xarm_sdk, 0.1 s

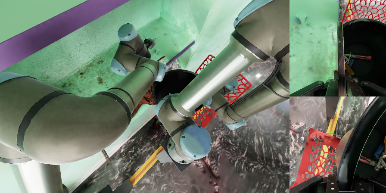R 128 -566 -141, 11 5 -99, 91 40 12, 21. L 446 -371 74, -9 -39 -91, -98 -15 16, 13. Camera 49 -32 745, 35 -26 -90, -59 -81 0
right.set_servo_cartesian([127.5, -566.0, -141.2, 172.9, 0.1, 113.6])
right.set_gripper_position(201)
left.set_servo_cartesian([446.4, -371.1, 73.8, 170.0, -21.7, -77.6])
left.set_gripper_position(127)

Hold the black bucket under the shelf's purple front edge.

right.set_servo_cartesian([115.4, -592.3, -189.4, 172.8, -0.4, 112.1])
right.set_gripper_position(2)
left.set_servo_cartesian([447.5, -369.8, 75.8, 170.3, -21.7, -77.9])
left.set_gripper_position(3)
